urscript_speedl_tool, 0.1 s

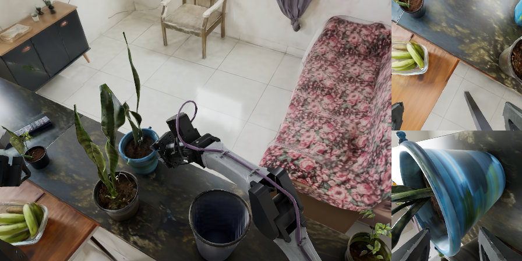R -145 765 587, -68 63 38, 49 77 -40, 41. L -475 598 395, 3 89 46, 100 -4 0, 90. Camera 894, -2 75 66, 100 2 0

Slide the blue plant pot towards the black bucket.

speedl(in_tool([0.000, 0.000, 0.000, 0.00, 0.00, 0.00]), a=5) # right
rq_move(134) # right
speedl(in_tool([0.000, 0.000, 0.000, 0.00, 0.00, 0.00]), a=5) # left
rq_move(0) # left
